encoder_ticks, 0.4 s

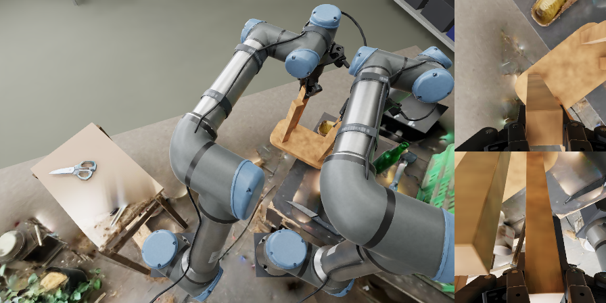R joints -116 -96 -84 -115 114 38, 370 -405 749, -18 54 -82, -94 -34 -2, 32. L joints -122 -119 -54 -92 87 37, 529 -305 757, 5 -10 -99, -94 -34 -1, 32. Camera -88 -24 1460, 47 1 -88, 0 -100 -1
728,951,1091,738,3348,2478,32,656,695,1434,1005,3036,2470,32

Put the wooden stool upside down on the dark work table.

693,953,1082,734,3335,2450,0,630,689,1435,1011,3037,2451,0
